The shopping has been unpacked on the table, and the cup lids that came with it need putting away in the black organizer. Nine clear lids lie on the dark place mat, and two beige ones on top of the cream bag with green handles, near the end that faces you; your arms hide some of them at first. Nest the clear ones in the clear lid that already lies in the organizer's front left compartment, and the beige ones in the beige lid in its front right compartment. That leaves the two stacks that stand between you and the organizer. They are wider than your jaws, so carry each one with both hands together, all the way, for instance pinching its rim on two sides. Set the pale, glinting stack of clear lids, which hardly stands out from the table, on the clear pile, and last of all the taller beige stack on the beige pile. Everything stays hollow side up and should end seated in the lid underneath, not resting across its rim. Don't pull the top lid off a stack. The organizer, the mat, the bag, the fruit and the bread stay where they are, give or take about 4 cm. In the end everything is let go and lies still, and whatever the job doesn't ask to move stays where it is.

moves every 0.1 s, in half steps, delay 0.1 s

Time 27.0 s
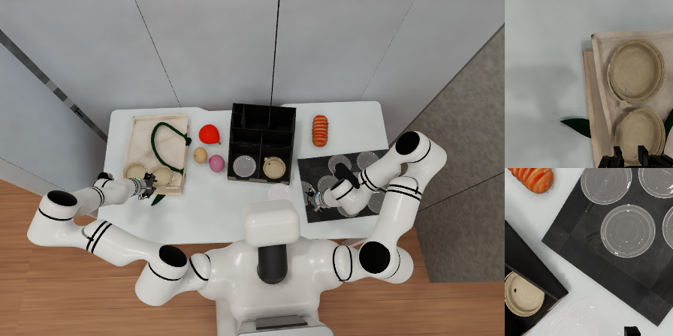C570 R550790321488598517563521425002e591669320 L407791338506594534515466593023e397666284

R432486528506516501499
R433494524506518501499
R434498522506518502499
R434500522506518502499
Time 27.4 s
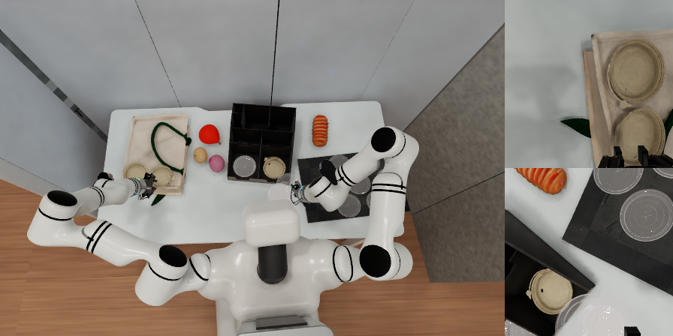C570 R536788327489597523551525418002e577669323 L407791338506594534515466593023e397666284

R434502522506520502499
R432502521506520502499
R433502519506520502499
R432502521506520502499
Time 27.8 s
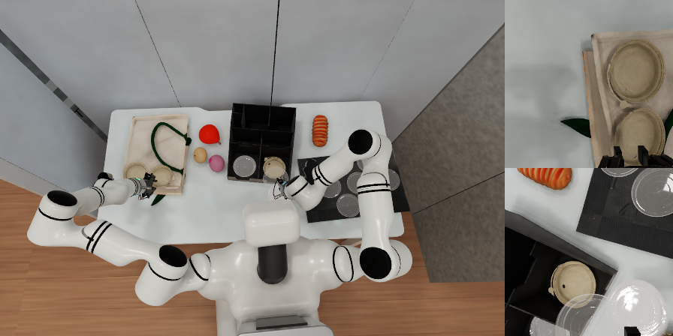C570 R523788333491595529537530412002e564672324 L407791338506594534515466593023e397666284

R435502520504520500499
R435502520506520501499
R433502519506520502499
R433504519506520502499e444532483
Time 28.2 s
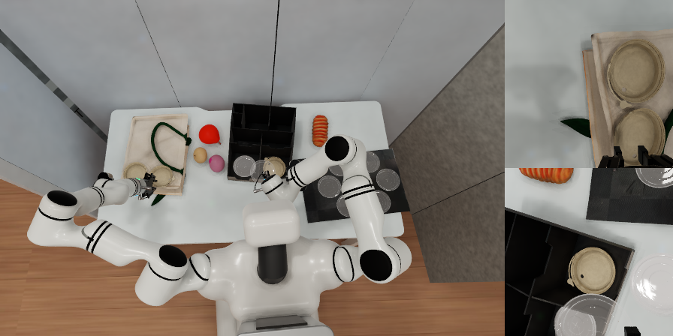C570 R510788338495594534522534409002e552676322 L407791338506594534515466593023e397666284

R438502519506520502499e445532481
R465506507502512501499
R468504504502510501499
R466502509502512501499
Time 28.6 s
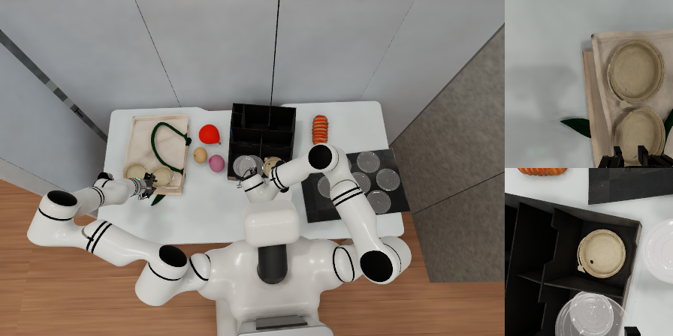C570 R500788342497593538510538408002e543681319 L407791338506594534515466593023e397666284

R462500508502510501499
R472502505503508499499
R477502503502506501499
R480502500502504501499
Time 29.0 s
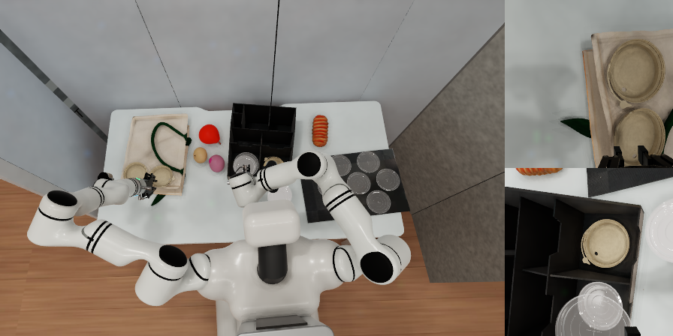C570 R493788345500592539503539408002e537683316 L407791338506594534515466593023e397666284

R484500502502504501499
R485500500500504500499
R487500501500504500499
R485502500500506500499
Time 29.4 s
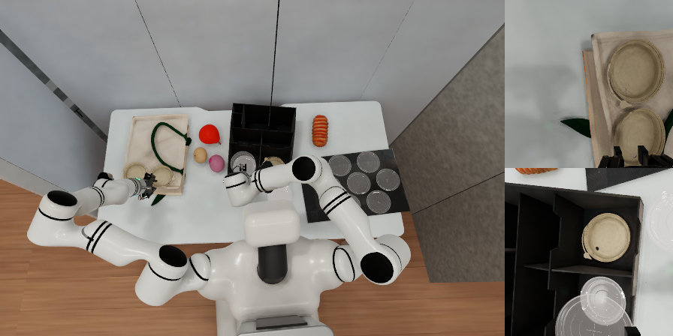C570 R490788346501591540500540409002e534685314 L407791338506594534515466593023e397666284

R487502499
R493502497
hold
hold
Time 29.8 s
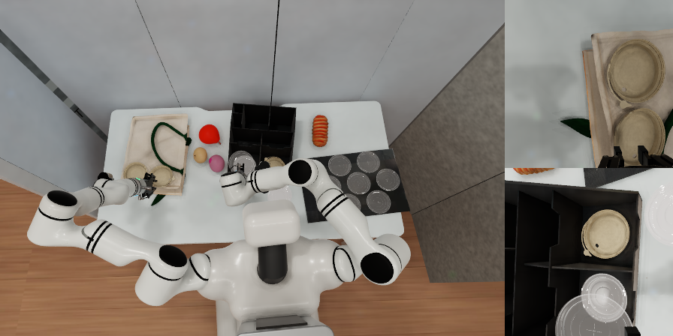C570 R489788347502591540498540409001e532686313 L407791338506594534515466593023e397666284

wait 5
R503518508501500503499
R506534518501500507499
R510548524501500509499
R510554524501500509499
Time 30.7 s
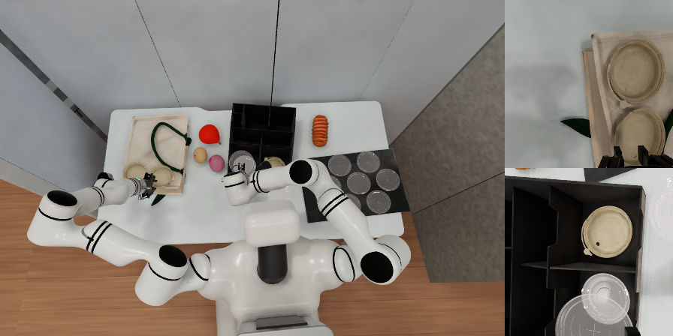C570 R489792349499591541497541409001e533688313 L407791338506594534515466593023e397666284

R508558521501502509499
R507558518499500508499
R507556514499500506499
R506552511
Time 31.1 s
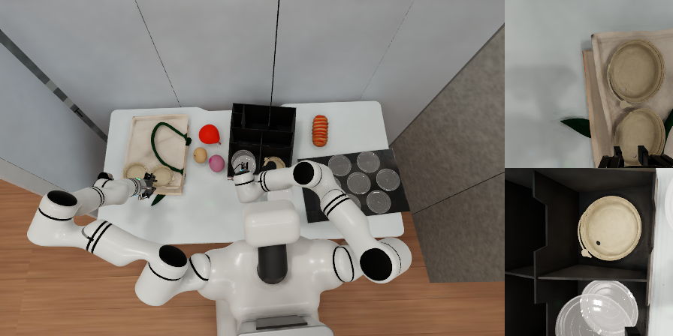C570 R490803354493591542494542409001e536696314 L407791338506594534515466593023e397666284

R503546503
R502540501
R501530498
R502522496
